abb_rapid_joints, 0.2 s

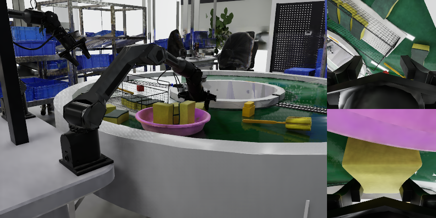R joints 6 144 -115 27 31 -37, 611 -176 26, 58 28 -77, -44 90 0, 51. L joints 6 68 -56 -19 53 -17, 295 277 218, 54 -21 -82, -36 81 -45, 68. Camera -315 -960 327, 65 72 -25, 74 -67 0
T_ROB_R: MoveAbsJ [5.7,144.4,-115.4,26.6,31.3,-37.1], vmax, fine, tool0;
T_ROB_R: g_MoveTo 51.0;
T_ROB_L: MoveAbsJ [5.6,68.3,-56.3,-19.2,53.3,-16.7], vmax, fine, tool0;
T_ROB_L: g_MoveTo 68.0;

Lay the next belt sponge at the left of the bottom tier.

T_ROB_R: MoveAbsJ [5.4,143.1,-115.2,26.4,32.5,-36.1], vmax, fine, tool0;
T_ROB_R: g_MoveTo 35.6;
T_ROB_L: MoveAbsJ [4.1,72.0,-58.7,-23.9,53.8,-16.9], vmax, fine, tool0;
T_ROB_L: g_MoveTo 84.6;
